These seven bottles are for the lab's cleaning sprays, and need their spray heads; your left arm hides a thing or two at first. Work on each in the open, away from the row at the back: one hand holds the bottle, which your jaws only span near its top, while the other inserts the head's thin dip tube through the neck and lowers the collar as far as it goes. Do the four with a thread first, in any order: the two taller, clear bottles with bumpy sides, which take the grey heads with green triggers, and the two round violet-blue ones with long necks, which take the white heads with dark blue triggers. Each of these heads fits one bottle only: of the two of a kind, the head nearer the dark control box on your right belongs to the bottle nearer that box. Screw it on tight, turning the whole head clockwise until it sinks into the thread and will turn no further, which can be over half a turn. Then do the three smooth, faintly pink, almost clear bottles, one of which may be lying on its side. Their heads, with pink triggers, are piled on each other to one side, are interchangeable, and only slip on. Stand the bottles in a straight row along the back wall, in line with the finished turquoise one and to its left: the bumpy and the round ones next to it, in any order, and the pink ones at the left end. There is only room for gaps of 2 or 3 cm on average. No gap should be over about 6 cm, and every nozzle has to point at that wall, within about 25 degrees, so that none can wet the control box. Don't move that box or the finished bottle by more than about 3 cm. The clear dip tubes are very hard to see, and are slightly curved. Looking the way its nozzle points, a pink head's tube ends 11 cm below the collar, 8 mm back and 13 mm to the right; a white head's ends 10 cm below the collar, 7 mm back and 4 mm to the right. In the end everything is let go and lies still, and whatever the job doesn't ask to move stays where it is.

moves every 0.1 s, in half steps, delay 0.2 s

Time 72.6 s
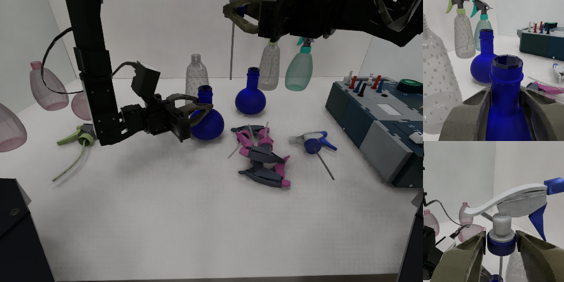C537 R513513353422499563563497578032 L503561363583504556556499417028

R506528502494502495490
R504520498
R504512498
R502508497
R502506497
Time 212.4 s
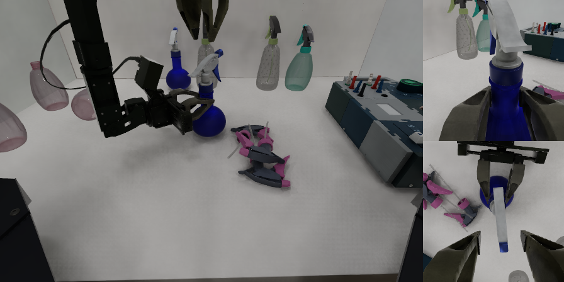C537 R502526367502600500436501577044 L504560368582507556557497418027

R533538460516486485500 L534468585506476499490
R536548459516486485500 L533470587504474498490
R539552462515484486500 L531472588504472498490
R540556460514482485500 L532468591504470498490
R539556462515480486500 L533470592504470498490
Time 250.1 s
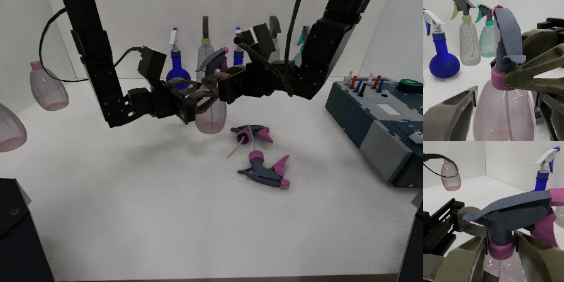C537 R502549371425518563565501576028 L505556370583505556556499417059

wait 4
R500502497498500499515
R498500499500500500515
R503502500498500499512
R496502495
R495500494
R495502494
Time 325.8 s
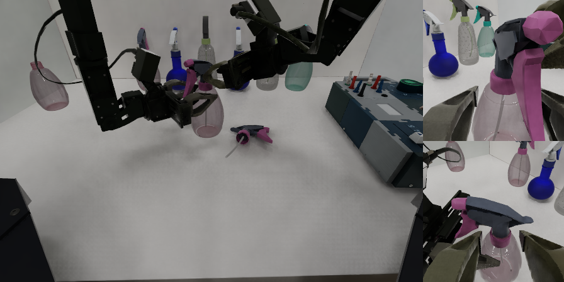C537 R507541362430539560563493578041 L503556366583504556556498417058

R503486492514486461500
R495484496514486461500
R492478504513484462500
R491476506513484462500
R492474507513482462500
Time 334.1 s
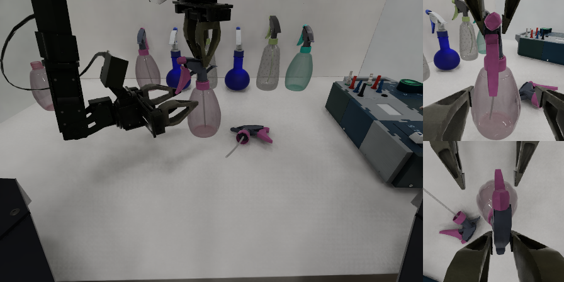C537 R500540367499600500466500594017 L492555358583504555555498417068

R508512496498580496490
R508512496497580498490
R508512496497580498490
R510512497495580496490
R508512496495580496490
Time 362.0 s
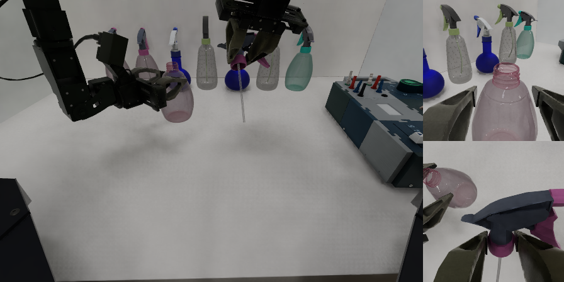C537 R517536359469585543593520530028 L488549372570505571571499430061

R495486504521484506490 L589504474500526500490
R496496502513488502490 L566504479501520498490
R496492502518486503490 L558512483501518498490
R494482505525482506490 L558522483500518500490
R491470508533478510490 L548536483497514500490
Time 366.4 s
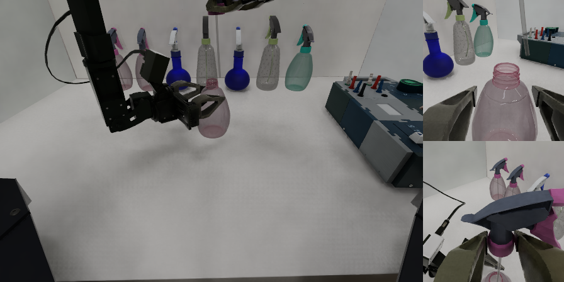C537 R505514368428534561565503576028 L507556366583505555555498417061

R480482513504498505490
R483482510505500504490
R486484505
R488482503
R490482503
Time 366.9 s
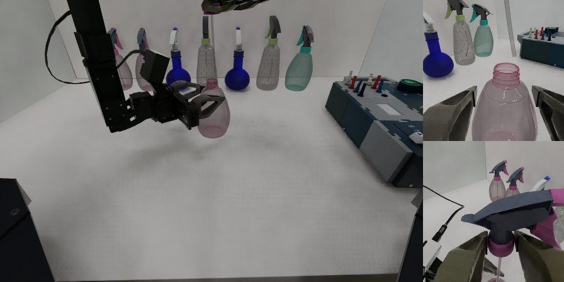C537 R504514369428533561565503576028 L507556366583505555555498417061

R490484503
R490484503
R493486502
R496492502
R499494502
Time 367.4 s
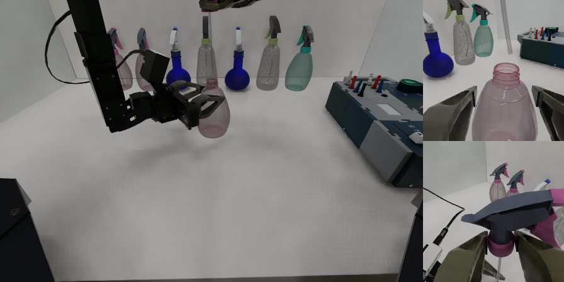C537 R503512370427531561565502576028 L507556366583505555556498417061

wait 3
R500500500
R500504500
R500514500500500503490
R501522498
R502538497
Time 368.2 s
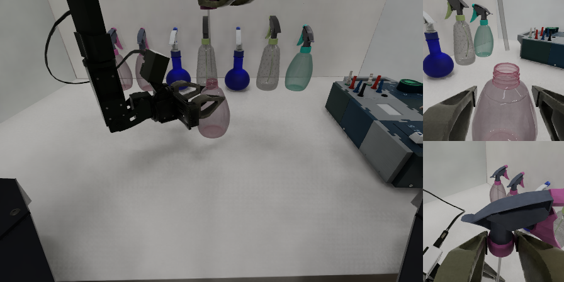C537 R502511370427530562565502576028 L507556366583505555556498417061

R506550495
R507562490
R511570488
R511578486
R512584484
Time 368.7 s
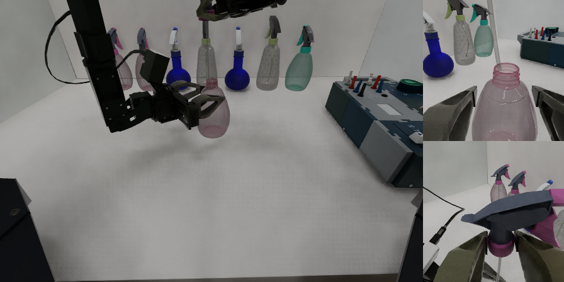C537 R502519370426528561564502576028 L507556366583505555556498417061

R512584481499498494490
R510576480504496491490
R510556483504498491490
R510546483507498490490
R510546483508498489490
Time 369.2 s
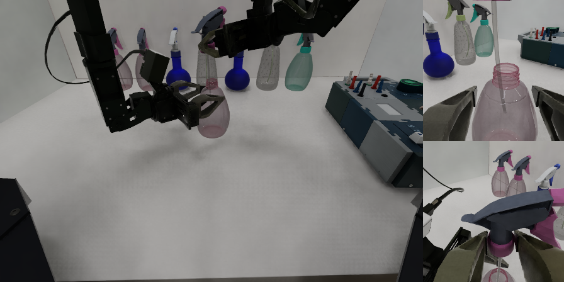C537 R502532368426528561563496578028 L507556366583505556556498417061

R511544486510496487490
R510536487506498489490
R513532490504498491490
R513532490504498491490
R511532488506498489490
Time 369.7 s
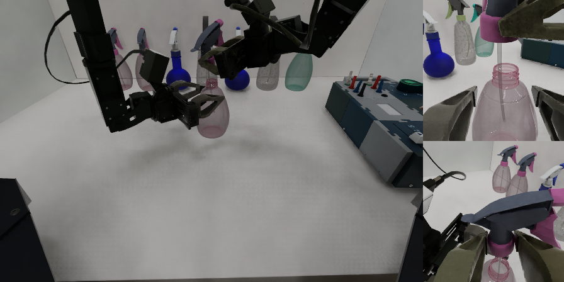C537 R501537367426528561560486579028 L507556366583505556556498417060

R510530490504498491490
R510526490503498492490
R512526491502500491490
R512522491500500493490
R510516493
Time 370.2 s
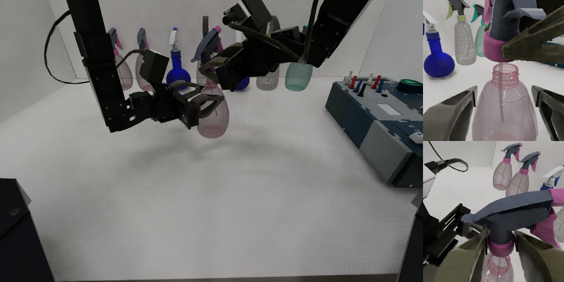C537 R501541366426529561557478579028 L507556366583505556556498417060

R512514491
R512514491
R510512493
R512512491
R510510493
R508508496
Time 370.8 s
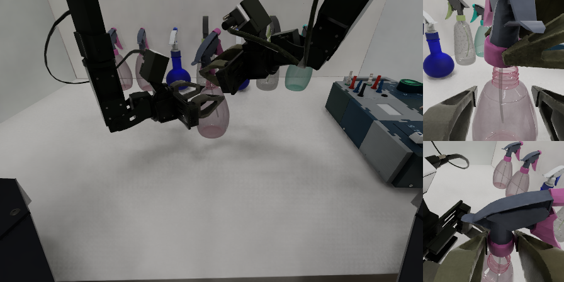C537 R502542366426529561557478579028 L507556366583505555556498417060

R504502498
hold
hold
hold
hold
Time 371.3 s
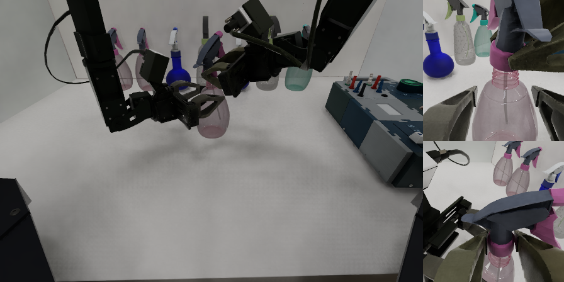C537 R503542365427530561557478579028 L507556366583505555556498417060

R502506501
R500512500
R502518501
R502520501
R500514500
R499506502
hold
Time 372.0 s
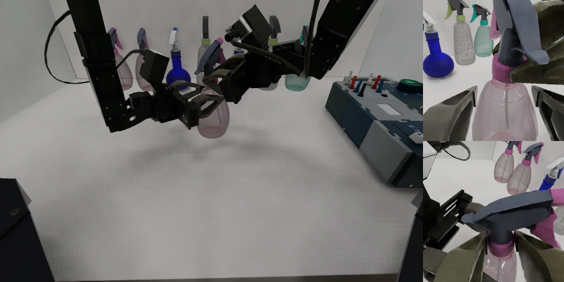C537 R503546365427531561557478579028 L507556366583505555556498417060

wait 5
R499498502
R501500506
R507498510500504503490
R512498517500506503490
R511500516
R511498516
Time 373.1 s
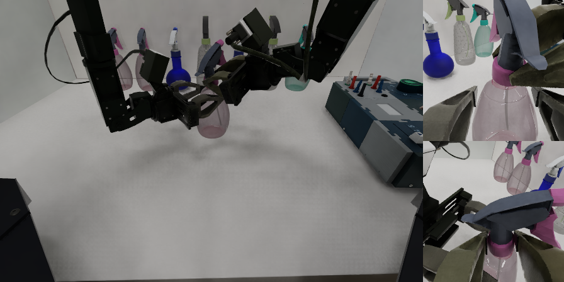C537 R504546366427530562558478579028 L507556366583505555556498417060

R508500513
R507504510
R507504510499504502490
R507508510496506502490
R506508509495506504490
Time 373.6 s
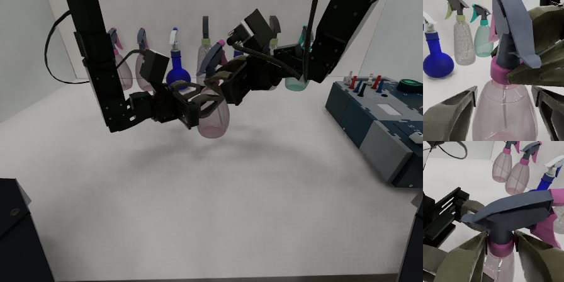C537 R504547366427530562558478579028 L507556366583505555556498417060

R507506508495504504490
R507506508488506509490
R507506508481510516490
R504504505477510520490
R504506505474510521490
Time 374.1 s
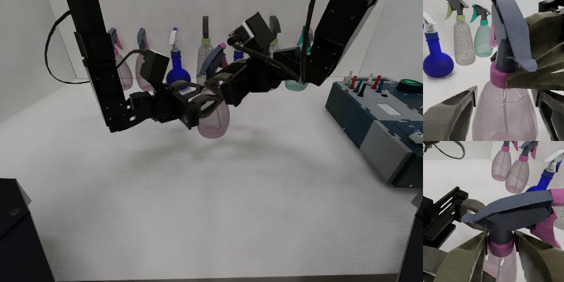C537 R504548366427530562562489578028 L507556366583505555556498417060

R499504502484506515490
R497508498491502508490
R497506498496500505490
R496506499
R497506500
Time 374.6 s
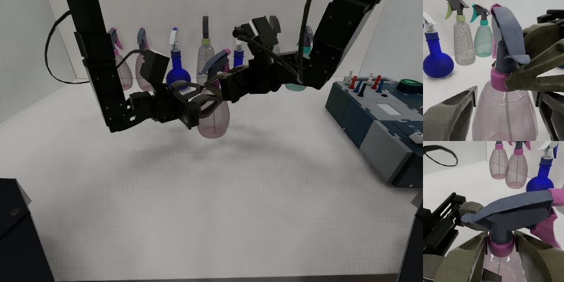C537 R504549366427529562565502576028 L507556366583505556556499417060

R499504502497500500490
R502504501
R500504500
hold
hold
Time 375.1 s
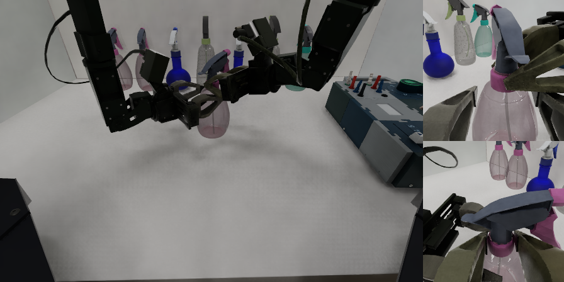C537 R504549366427529562565503576028 L507556366583505556556499417060

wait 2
R500502500498500499515
R500502500498500499515
R500502500500500500512
R494496498
R494496498
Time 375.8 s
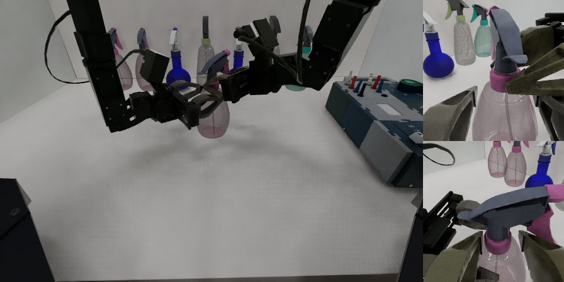C537 R505550367428530562566504575041 L507556366583505555556499417060

R494496498
R495498496
R497498498
hold
R505494494
R514490488
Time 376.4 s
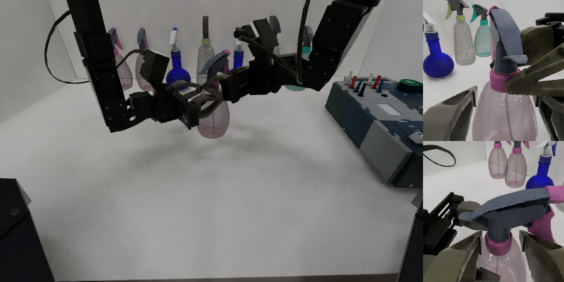C537 R504550367427529562565504576041 L507556366583505556556499417060

R530476477501504498500 L495496504
R547462470502506497500 L488492509
R558452473505514496527 L464484521500494500490
R566450479508522496527 L439478534502490501490
R562458491508528496515 L422480544502486501490
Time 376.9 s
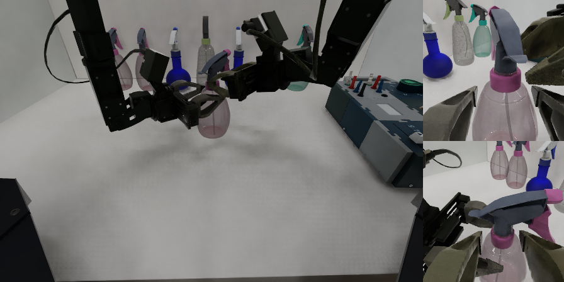C537 R510543362429529565568500574059 L505555367583505556556498417060

R548468496506528495500 L418486543502484501490
R542472501506528495500 L416490542500484500490
R530482500504518495500 L442494527500490500490
R532482501502520497500 L442492527503490500490
R536482505504524495500 L436492529503488500490
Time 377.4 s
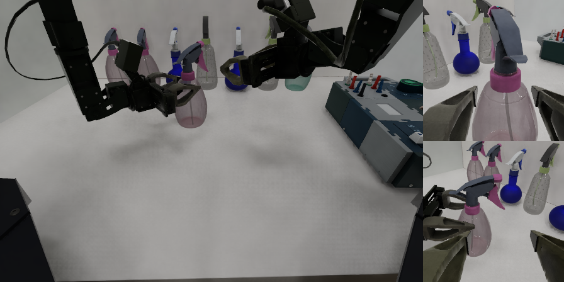C537 R518537362442527577578494562067 L491553375577505563563498423060

R539478502505526496500 L420494537502484501490
R530484500504520498500 L434494531502486501490
R533484500501520498500 L434494531500488500490
R536478502500524500500 L432496531500488500490
R540476503500526500500 L417496538500484500490
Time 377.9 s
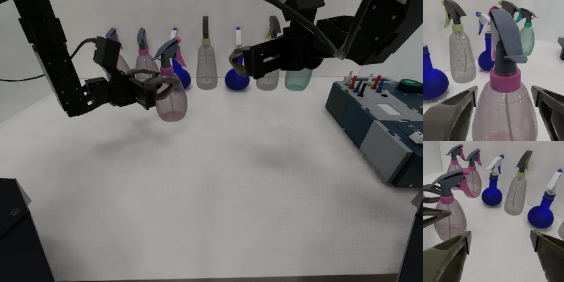C537 R524532363456524586587490548067 L477553381572505569569498428060

R533484502500522500500 L435494534502488501490
R532486501499522502500 L436492535503488502490
R534484501499524502500 L432492537504488501490
R538476503499526504500 L418490543503484500490
R529482504498520503500 L434494535503486500490
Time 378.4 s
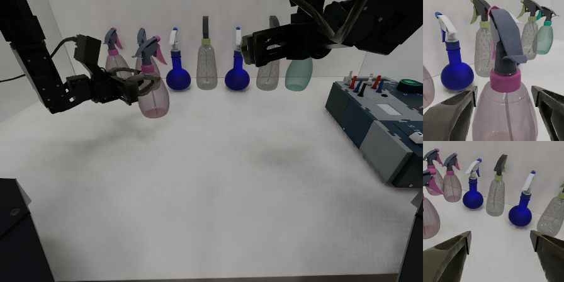C537 R529528363469524592593489534067 L465552387566506575575498434060

R528482506496522505500 L435494534503488502490
R528478506497524508500 L432494537502488501490
R530474507498526509500 L415494544502484501490
R522480507498520509500 L431494536502486501490
R518480506497516508500 L433494533503486502490
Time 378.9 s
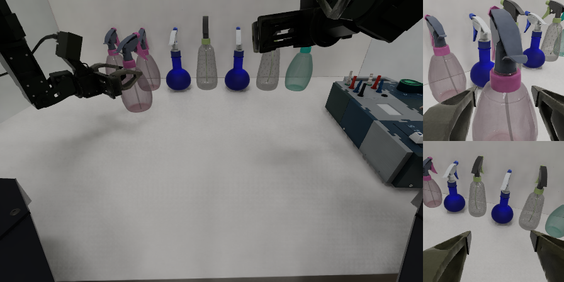C537 R535524363484525595598492518067 L450552394559506581581498441060

R517480508497516508500 L430494537503486502490
R518480506496518509500 L416496542502484501490
R512484507498514509500 L429498532502488501490
R509488504498510506500 L430500533502486501490
R506488505499508504500 L427502538500486500490
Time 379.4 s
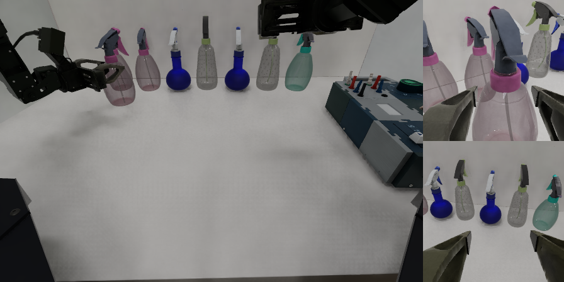C537 R539521364495527596600497506067 L436550401551505586586498449060

R506488505499506504500 L418502543500484500490
R504490505499504504500 L430502533500486503490
R502492504 L434502535500486503490
R501496506 L434502545502486501490
R501496506 L419500555500484500490
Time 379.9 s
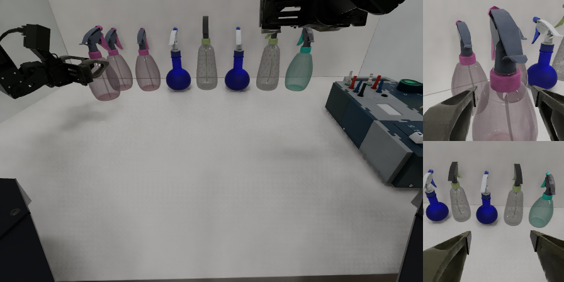C537 R540520364497528596600499504067 L424550408544505590590499456060

R501496506 L434502541500486500490
R502498504 L435500544502486501490
R502496504 L433500553502484501490
R502496504 L427498561500484503490
R503500502 L439498544500486503490
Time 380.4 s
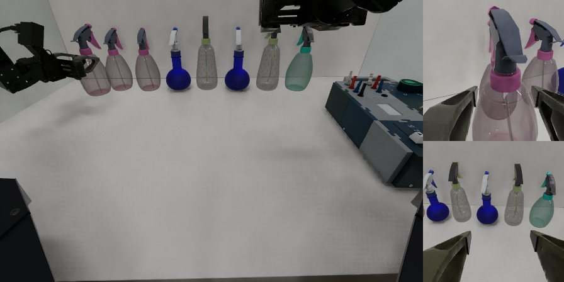C537 R540519364497528596600500504067 L413550418536505593593498464060

L441498548503486502490
L437500558502486501490
L443500552502488501490
L450498550502490501490
L457502550502492501490
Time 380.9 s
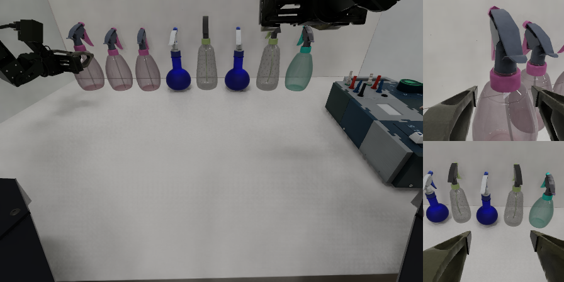C537 R540519365497528596600500503067 L403550429529506596596498471060

L468500539503494502490
L475500534
L481498536
L484500531
L491502526
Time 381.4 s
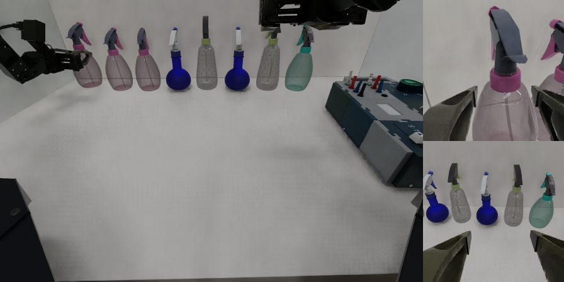C537 R540519365497528596600500503067 L399551436526506596597498474060

L493504522
L492502517
L493500512
L491506508
L492508507
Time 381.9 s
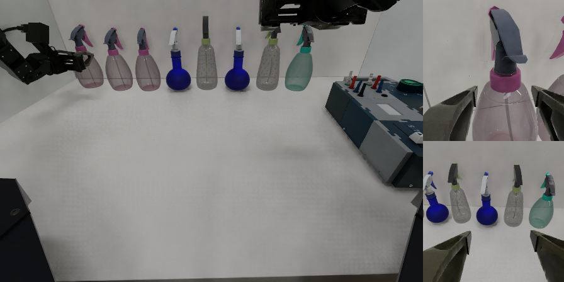C537 R540519365497528596600500503067 L398553439526506596597499474060

L494506508
L494504508
L494500508
L497498508
L495498506
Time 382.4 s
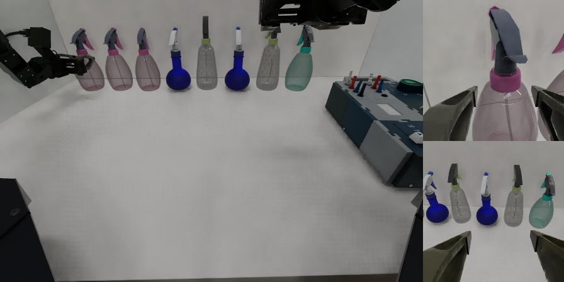C537 R540519365497528596600500503067 L398556440526506596597498474060

L494498505
L495500504
L495500504
L495500504
L496498502
hold
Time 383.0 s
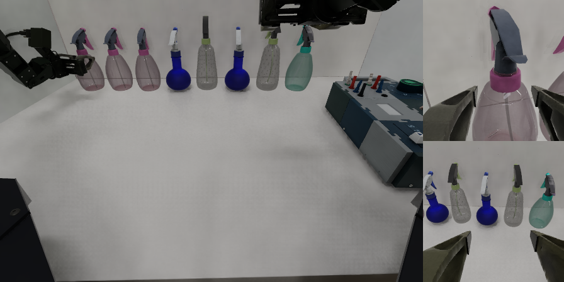C537 R540519365497528596600500503067 L398556440526505596597499474060

hold
L497498500500500500514
L499498502500500500509
L497498500500500500508
hold
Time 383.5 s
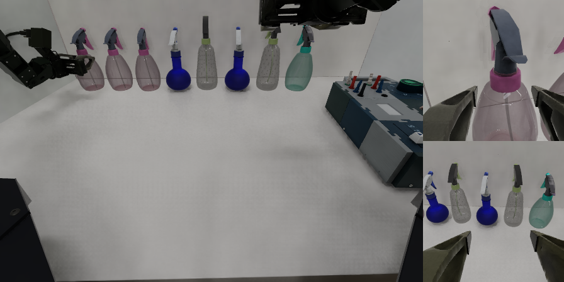C537 R540519365497528596600500503067 L398556440526505597597499474066

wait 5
L498498499
L497494500
L500486497
L498482493
L493472482
L492466471
L489464452
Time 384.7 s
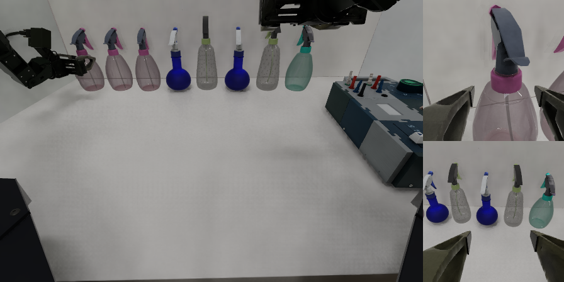C537 R540519365497528596600500503067 L397556439526506596597499474067

L487464438
L492464427498496499500
L501462421496492499500
L512468437494494501500
L524468441493492500500
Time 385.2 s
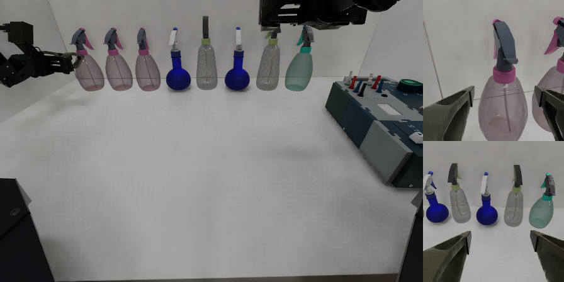C537 R540519365497528596600500503067 L395549425523508597597497477067

L532466437490488500500
L543462432487488500500
L555464434486488502500
L562468437486490502500
L562470437486490502500
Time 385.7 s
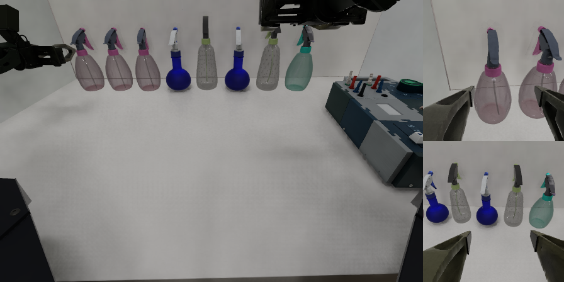C537 R540519365497528596600500503067 L401542412513516598599496487067

L547480450489492502500
L546482449492494501500
L549482442490494503500
L556476435490494503500
L548484449490496503500
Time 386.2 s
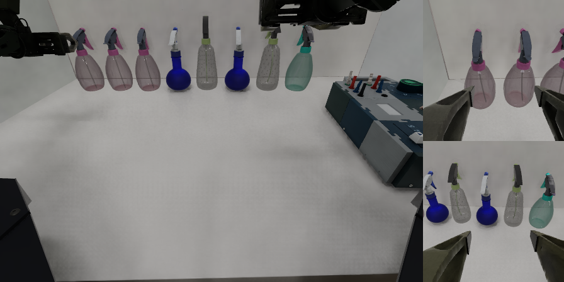C537 R540519365497528596600500503067 L409535400505522597600498495067

L547486448493498502500
L549484442493498502500
L557480433492498501500
L548488449493500502500
L545492446493502502500
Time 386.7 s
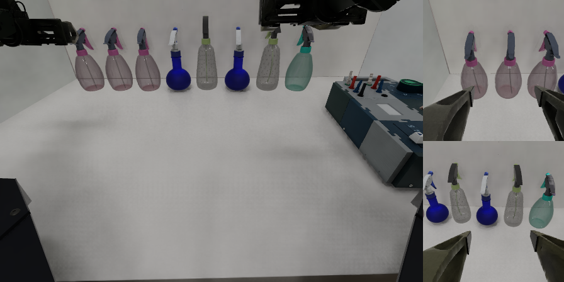C537 R540519365497528596600500503067 L419528390502525597600499498067

L546488439
L553486435
L547494448496504499500
L540498453496504499500
L532500457
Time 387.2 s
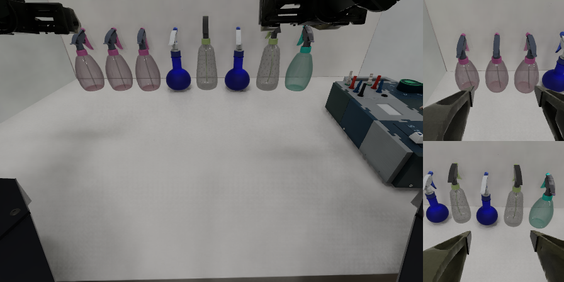C537 R540519365497528596600500503067 L427522380502525597600500498067

L534502458494504501500
L529508464494504501500
L524510468494504501500
L520512473494504501500
L517516480494504501500
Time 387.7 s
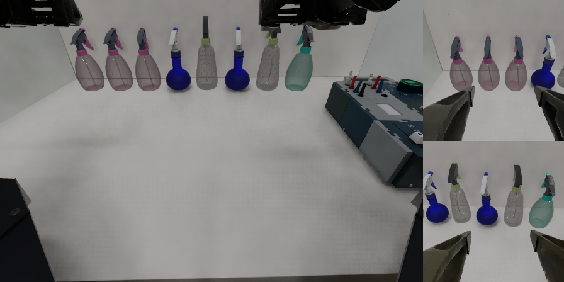C537 R540519365497528596600500503067 L432518373503524597600499498067

L515516484494504501500
L515516484494504501500
L517516480494506501500
L518516479493506502500
L516516482493504502500
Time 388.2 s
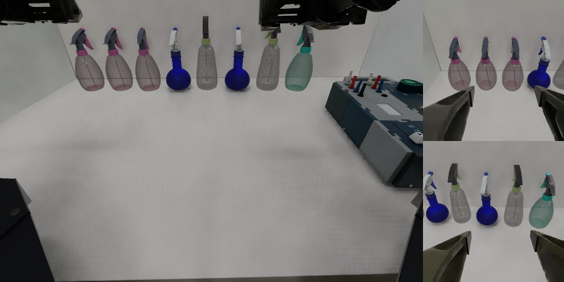C537 R540519365497528596600500503067 L433517371504523597600498497067

L512518487493504502500
L510522490493504502500
L507524490493504502500
L509522492494504501500
L506522492494502501500
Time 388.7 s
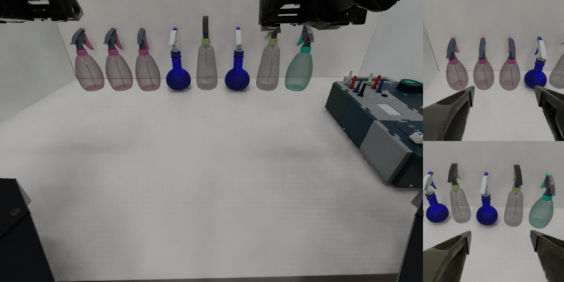C537 R540519365497528596600500503067 L434517370505523597600498496067

L506516495
L505510496
L502508497
hold
hold
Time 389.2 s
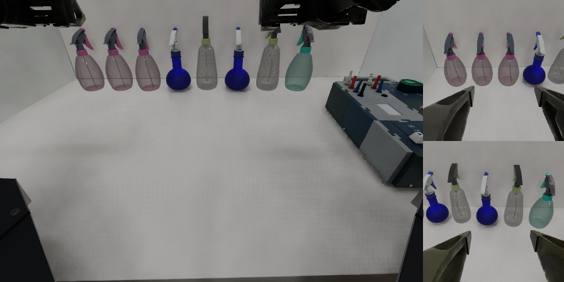C537 R540519365497528596600500503067 L435519369505525597600498495067

hold
hold
hold
hold
hold
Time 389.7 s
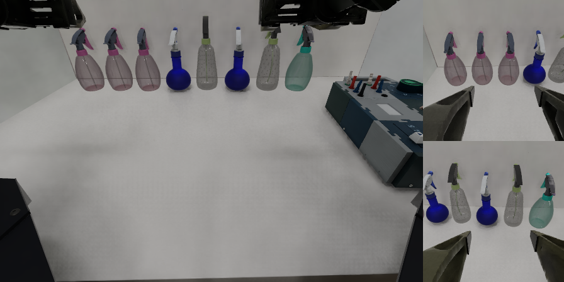C537 R540519365497528596600500503067 L435519369505525597600498495067

hold
hold
hold
hold
hold
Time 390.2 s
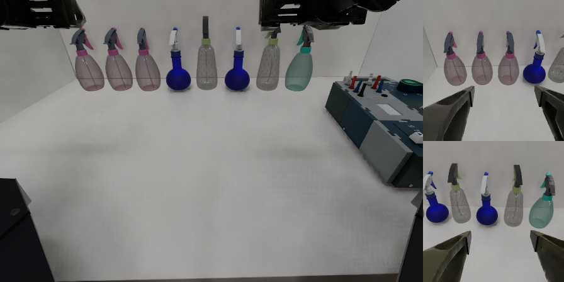C537 R540519365497528596600500503067 L435519369505525597600498495067

hold
hold
hold
hold
hold
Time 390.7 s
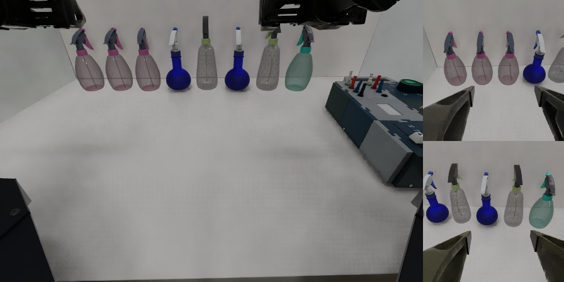C537 R540519365497528596600500503067 L435519369505525597600498495067

done
